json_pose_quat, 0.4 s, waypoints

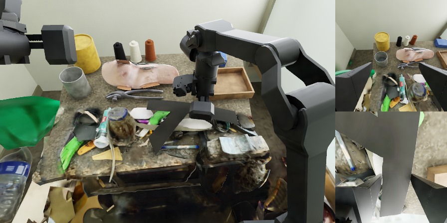R 371 -108 45, -11 -2 -99, 98 -18 -10, 50. L 351 247 290, 78 -2 -63, -2 -100 1, 86. Camera 8 3 540, 59 -1 -81, -2 -100 0
{"right": {"position": [0.371, -0.108, 0.045], "rotation": [0.026, -0.768, -0.638, 0.050], "gripper": 0.050}, "left": {"position": [0.351, 0.247, 0.290], "rotation": [0.009, 0.903, -0.005, 0.430], "gripper": 0.086}}

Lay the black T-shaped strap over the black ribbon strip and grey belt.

{"right": {"position": [0.373, -0.116, 0.040], "rotation": [0.032, -0.767, -0.638, 0.056], "gripper": 0.044}, "left": {"position": [0.351, 0.247, 0.289]}}
